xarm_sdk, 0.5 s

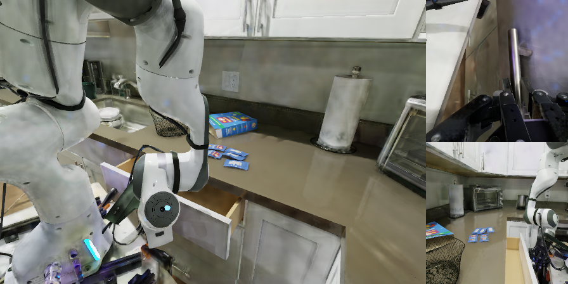R 205 30 -114, 22 69 -69, 84 23 50, 17. Camera -19 -499 430, 63 64 -44, 72 -70 2
arm.set_servo_cartesian([205.4, 30.4, -113.9, 144.1, -32.0, 126.5])
arm.set_gripper_position(161)

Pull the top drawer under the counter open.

arm.set_servo_cartesian([203.1, 25.3, -107.7, 142.8, -32.3, 127.4])
arm.set_gripper_position(234)
